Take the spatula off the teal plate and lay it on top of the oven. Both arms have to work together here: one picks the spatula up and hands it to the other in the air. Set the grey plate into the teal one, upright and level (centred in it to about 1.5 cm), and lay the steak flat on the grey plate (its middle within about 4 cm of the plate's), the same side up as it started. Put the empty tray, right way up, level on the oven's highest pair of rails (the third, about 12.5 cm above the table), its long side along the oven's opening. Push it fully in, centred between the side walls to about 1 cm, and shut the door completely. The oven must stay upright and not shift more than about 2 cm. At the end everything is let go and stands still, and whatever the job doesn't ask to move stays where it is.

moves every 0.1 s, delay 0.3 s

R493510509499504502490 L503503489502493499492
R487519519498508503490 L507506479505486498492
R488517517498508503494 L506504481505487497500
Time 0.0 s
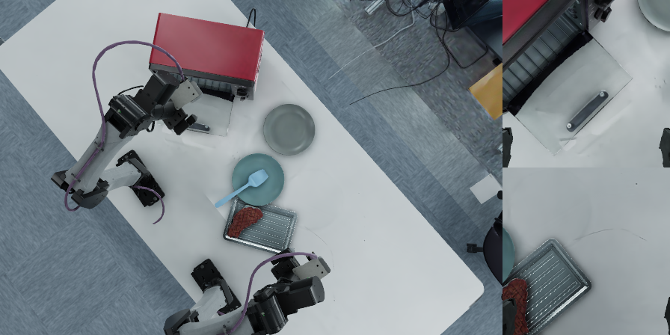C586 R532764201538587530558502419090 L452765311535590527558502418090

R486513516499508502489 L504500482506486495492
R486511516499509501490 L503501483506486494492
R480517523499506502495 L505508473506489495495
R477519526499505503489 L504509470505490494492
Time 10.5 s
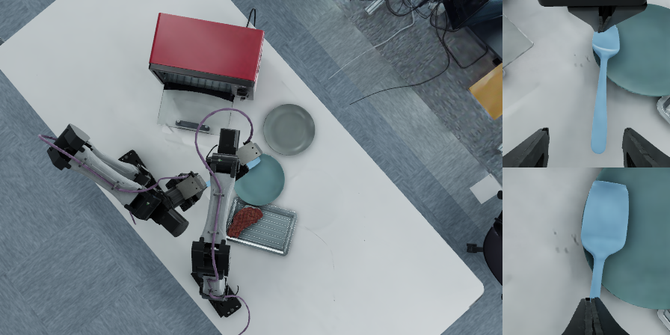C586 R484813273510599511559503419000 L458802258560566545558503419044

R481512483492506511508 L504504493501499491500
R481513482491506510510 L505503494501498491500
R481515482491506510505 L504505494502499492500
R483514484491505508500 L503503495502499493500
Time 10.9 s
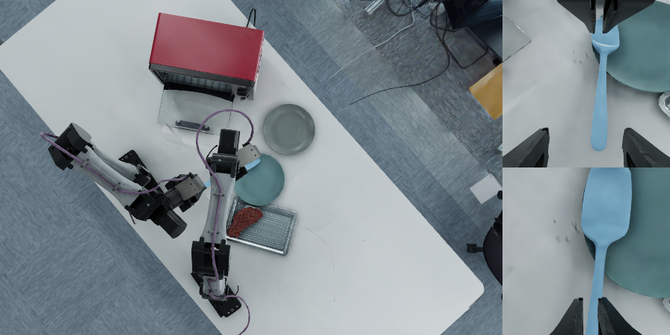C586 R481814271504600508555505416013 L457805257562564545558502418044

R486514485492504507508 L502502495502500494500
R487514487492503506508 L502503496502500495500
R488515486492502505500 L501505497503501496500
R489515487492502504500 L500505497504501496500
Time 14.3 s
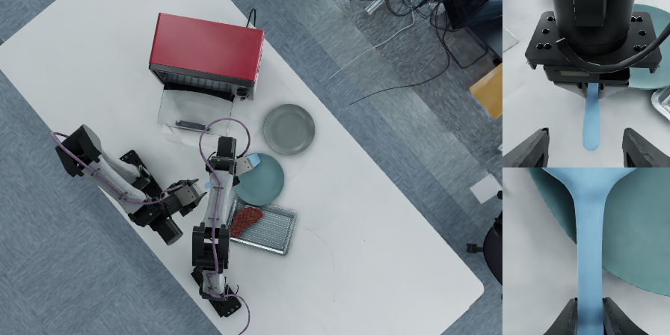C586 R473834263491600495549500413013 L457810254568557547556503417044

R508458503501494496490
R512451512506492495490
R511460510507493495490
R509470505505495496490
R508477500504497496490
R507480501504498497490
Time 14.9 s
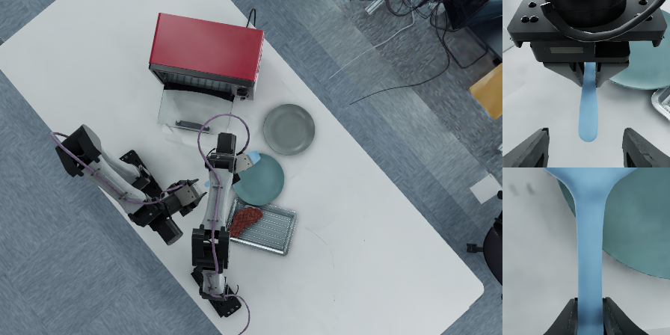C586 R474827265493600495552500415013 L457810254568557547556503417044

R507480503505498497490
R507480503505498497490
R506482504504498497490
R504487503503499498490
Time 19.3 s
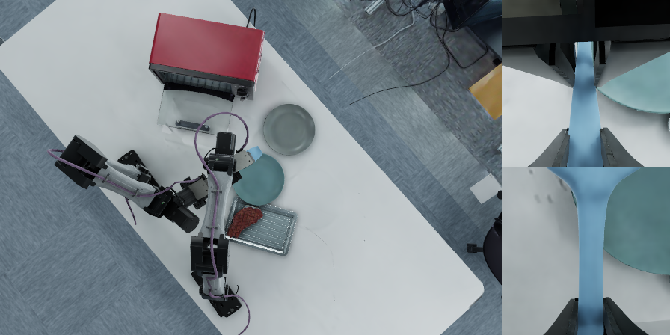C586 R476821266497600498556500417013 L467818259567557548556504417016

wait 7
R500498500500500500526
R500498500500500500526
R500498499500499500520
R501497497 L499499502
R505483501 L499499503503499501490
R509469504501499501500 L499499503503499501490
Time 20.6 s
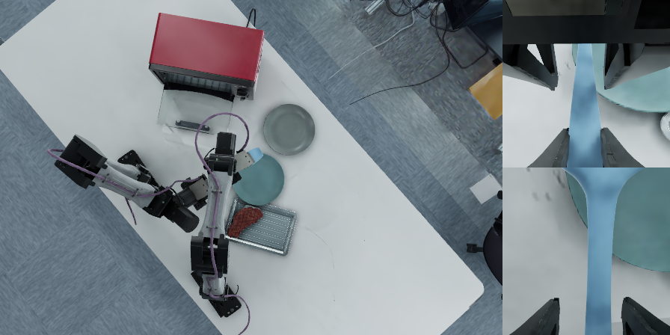C586 R475821265496600498555501416037 L467818258568557546556501417016

R509465506 L499499503
R516465507508500503500 L499499503
R521469503512500506500 L499499502
R530472500517501508500 L500490511504506505490
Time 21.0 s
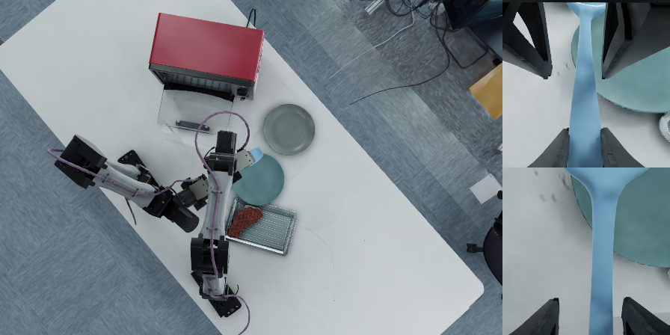C586 R477814268496600502554504416037 L467818258568557546556500417016

R536473502522502509500 L501481520505513508490
R537481503522501508500 L503471526503515507490
R535487506521499507500 L503471524502517506490
R529492508519497506500 L503480515502518508490
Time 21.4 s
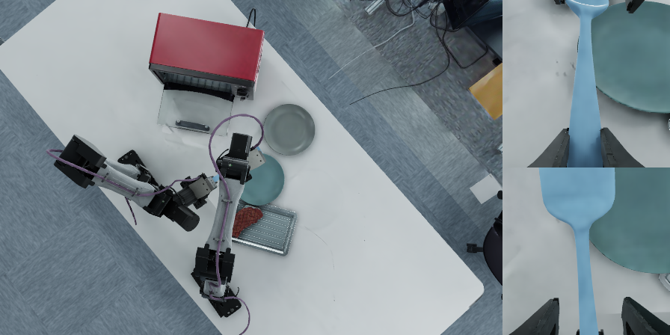C586 R487807267490598515548518414037 L467815262566558548556504417016

R530495508519497505500 L505480512500518506490
R533495508520497505500 L508474511498518503490
R535494508520498504500 L509469512497517500490
R537494508520498504500 L510465512497517498490
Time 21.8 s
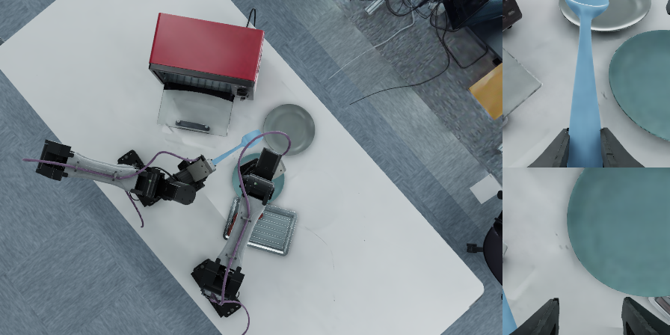C586 R498806266483594530541535416037 L466807274566560545552507415016

R536496509520498504500 L511465511498518496490
R535499509520498504500 L511465511498518495490
R535505510520498504495 L510464512499518495490
R535512510519498504495 L510462513499519494490
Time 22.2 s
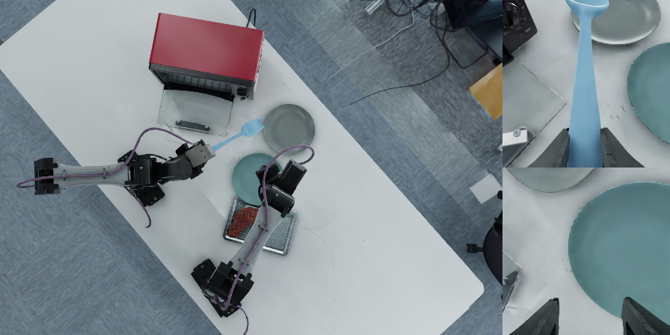C586 R510806266480588544535548419037 L466799283567562542550505414016

R534516511518498505500 L510461514500518493490
R532519512518499505500 L509464516500518493490
R530518513518499505500 L508466516501519493490
R529518514519499504500 L507465518501519493490
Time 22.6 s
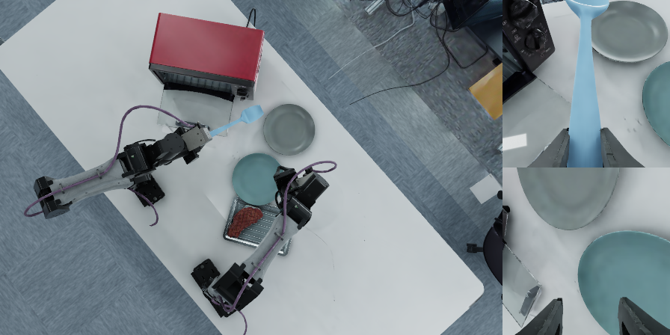C586 R524807266478577560528564428033 L465789296569561539548503412016

R520512513515498502500 L509470507502518492490
R516515513514499502500 L508469507503518492490
R515517515515499503500 L505471512504517492490
R518523515516501505500 L502470523503516492490
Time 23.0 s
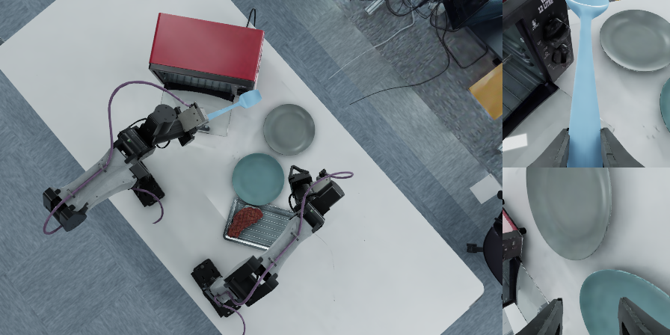C586 R533812268477568570522574436033 L463785306569563535545501411016

R515521511512501504500 L504474515504514492490
R509521511508500503500 L504476513504515492490
R502519514507499501500 L501477515504516492490
R499524516506498501500 L498476526504515492490
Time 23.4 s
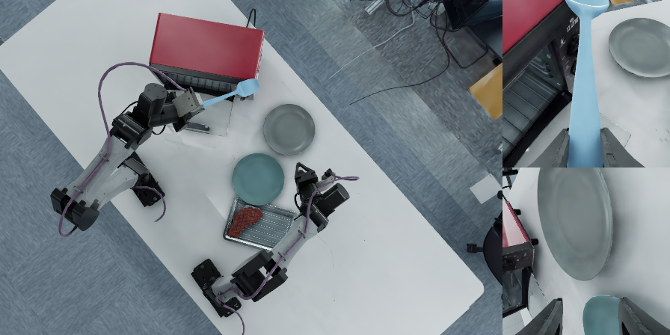C586 R537818270476559577518581444033 L460780315571562532541500409016

R498522512504498501500 L501479518505513492490
R496517509503498501500 L501482514505515492490
R496508507503498500500 L499484516504515491490
R497505505503498500500 L495484526504514491490
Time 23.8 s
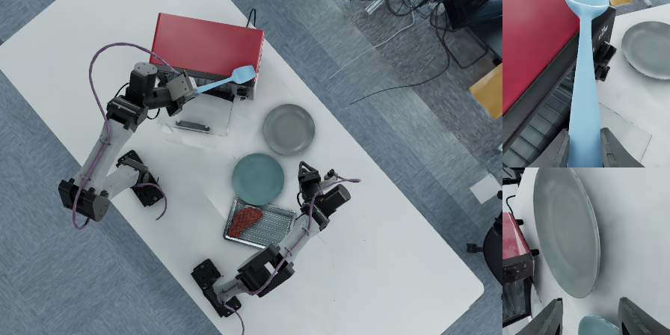C586 R540824273477555580514584447033 L456778327572562530538500408016

R497505505503497500500 L498486518504513492490
R496506504502497500500 L499489515504513492490
R496506503501497500500 L498489516504513491490
R497505502 L493491526504512490490
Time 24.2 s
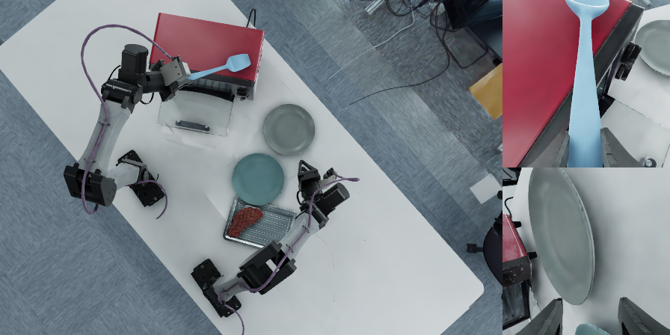C586 R540825274477554581514584448033 L451778336573562527535500406016

R499502501 L497491518504511491490
L499493516504511491490
L501491514504511490490
R502499501 L500491518504510490490
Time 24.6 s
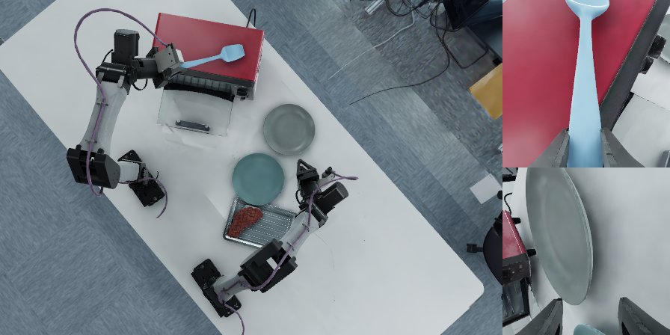C586 R538826274475553581514585449033 L446780346574563525532500405016

R502499501 L499493516504508490490
R502499501 L504496508503507490490
R502498501 L507497503503506491490
R502498501 L507499503503505491490
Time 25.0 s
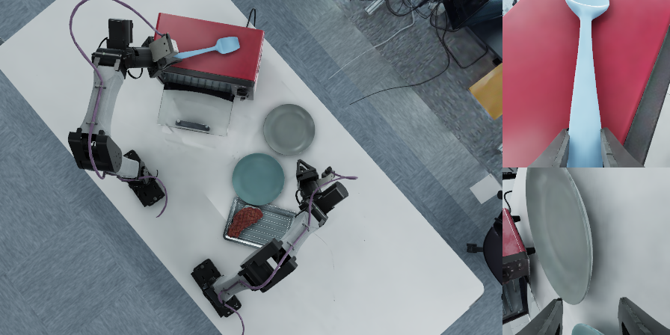C586 R538827274474553581515585449033 L443782352575562523529501404016

R501498501 L507501503502505492490
L507501502502505492490
L507503499500505492490
L507506497499504493490
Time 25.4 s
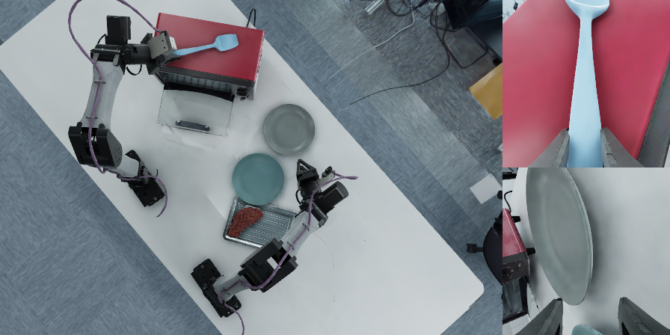C586 R539826275475553581515585449033 L442783354576561523528502404016

L506508495499504493490
L506509494498504493490
L506508494497504494490
L506507493497504495490
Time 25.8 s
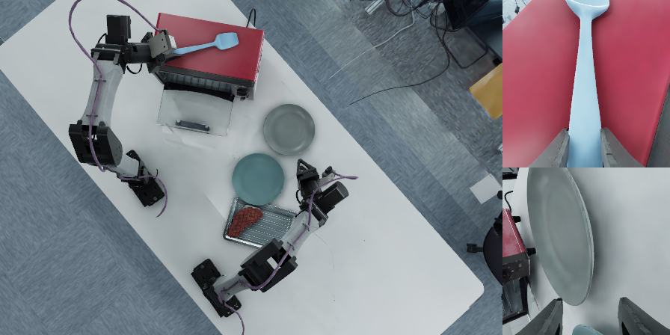C586 R539826275475553581515585449033 L442784355577560524527503404016

L506506493497504495490
L506506493497504495490
L506506493497503495490
L506506493497504495490
L505506494497503496490
L504504495498503497490
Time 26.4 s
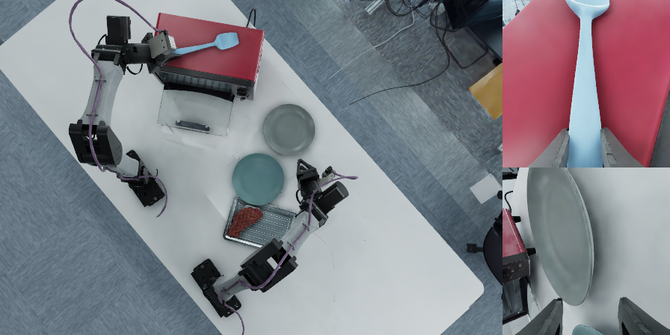C586 R539826275475553581515585449033 L442784355578558524527503404016

L503502495498502498490
L502501497
L501500498
hold
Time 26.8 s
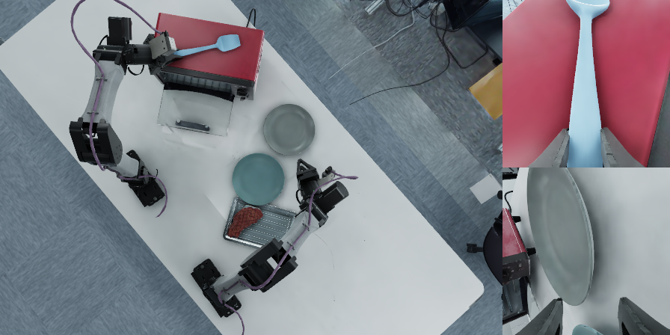C586 R539826275474553581515585449033 L443786354580556521525500403016

hold
hold
hold
L500500499499499500522
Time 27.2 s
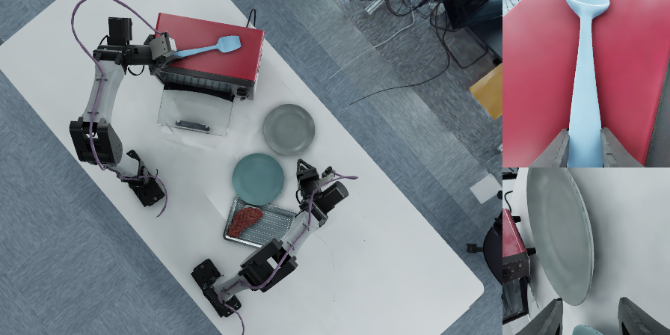C586 R539826275474553581515585449033 L443786354581555520524500403016

L500499499499499500522
L499500497498500500518
L498502496498500501500
R500504507501501499500 L494488492498501501500
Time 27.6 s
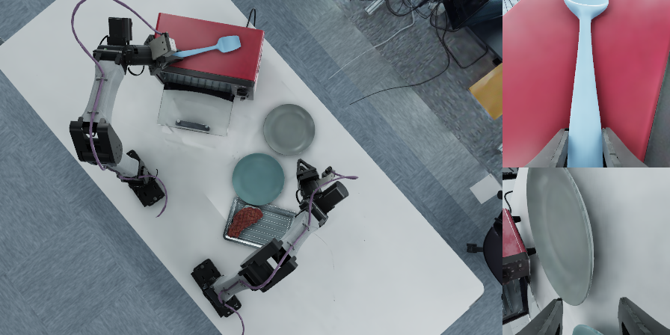C586 R539826275474553581515585449033 L444786353581555519524498403036

R499509514502502499500 L490474488499503501500
R499510515502502498500 L489472489
R497518516 L491464486508507498500
R496524514499502500500 L495461480514512496500
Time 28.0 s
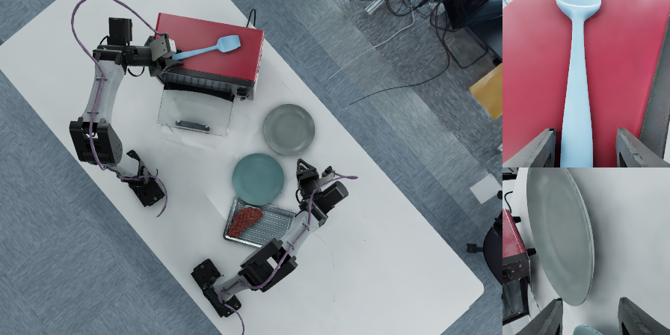C586 R538826276475552581515585450033 L443785350581556515523494403036

R497523510 L499461481515512495500
R496519512499501501492 L503458475520515494500
R497514515500501500492 L507458468523517493500
R496511518500500500488 L510460459526519492500
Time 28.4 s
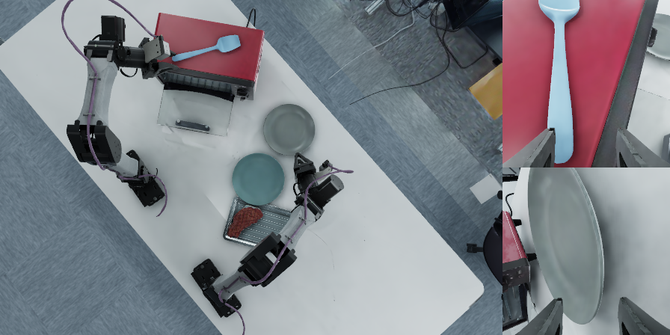C586 R536829281475552582516585450033 L440780347582556512517495402036

R495510521501500499492 L513464454526520491500
R498508515 L511473465520516493500
R502506508 L512481465518515493493
R505505503 L515487462518516493493
